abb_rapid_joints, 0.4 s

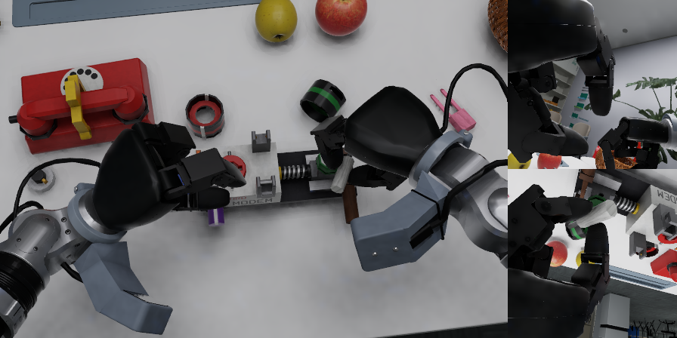R joints -24 -52 38 -9 -30 -3 7, 286 -93 115, 7 20 -98, 63 75 20, 13, tips 5 74 125, 4 94 121, -41 42 60. L joints -33 54 -56 14 37 -43 68, 250 38 184, 20 -86 -47, -9 46 -88, 28, tips 5 -65 119, 1 -107 125, -40 -49 61. Camera 54 30 776, 34 -3 -94, -8 -100 0
T_ROB_R: MoveAbsJ [-24.3,-51.8,37.7,-9.0,-29.8,-2.6,6.6], vmax, fine, tool0;
T_ROB_R: g_MoveTo 12.9;
T_ROB_R: Set_thumb [5.4,73.9,125.3];
T_ROB_R: Set_index [4.3,94.2,120.5];
T_ROB_R: Set_middle [-40.9,41.8,59.8];
T_ROB_L: MoveAbsJ [-33.5,54.2,-55.6,14.3,36.7,-43.1,68.1], vmax, fine, tool0;
T_ROB_L: g_MoveTo 28.3;
T_ROB_L: Set_thumb [5.2,-65.2,119.1];
T_ROB_L: Set_index [1.4,-107.1,125.2];
T_ROB_L: Set_middle [-39.6,-48.8,60.6];

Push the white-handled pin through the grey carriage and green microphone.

T_ROB_R: MoveAbsJ [-27.9,-45.1,38.1,-20.0,-31.6,11.4,15.3], vmax, fine, tool0;
T_ROB_R: g_MoveTo 0.0;
T_ROB_R: Set_index [4.3,94.3,120.6];
T_ROB_L: MoveAbsJ [-33.1,45.2,-52.4,25.5,42.7,-50.9,76.9], vmax, fine, tool0;
T_ROB_L: g_MoveTo 34.5;
T_ROB_L: Set_thumb [5.2,-65.3,119.1];
T_ROB_L: Set_index [1.6,-106.4,125.1];
T_ROB_L: Set_middle [-39.6,-48.8,60.5];
